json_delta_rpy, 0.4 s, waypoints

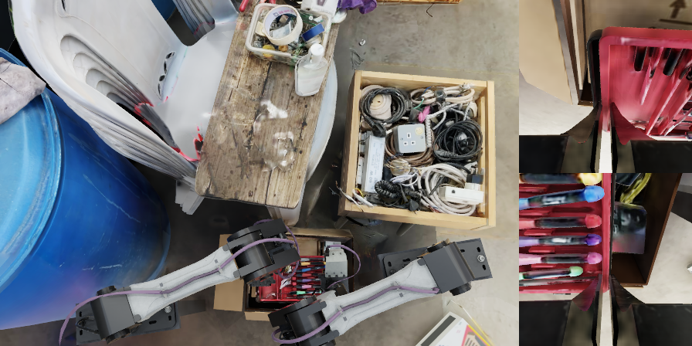R -24 -149 -393, 31 -7 -95, -12 -99 3, 7. L 41 59 -401, 1 6 -100, -14 -99 -7, 7. Camera -8 -6 881, 29 1 -96, -15 -99 -6

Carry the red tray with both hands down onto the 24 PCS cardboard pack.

{"right": {"position": {"x": -4.1, "y": 0.9, "z": -11.5}, "rotation": {"roll": -0.5, "pitch": 0.9, "yaw": 0.3}, "grip": 0.00}, "left": {"position": {"x": -0.5, "y": 1.4, "z": -10.7}, "rotation": {"roll": 1.0, "pitch": 0.2, "yaw": -2.1}, "grip": 0.00}}
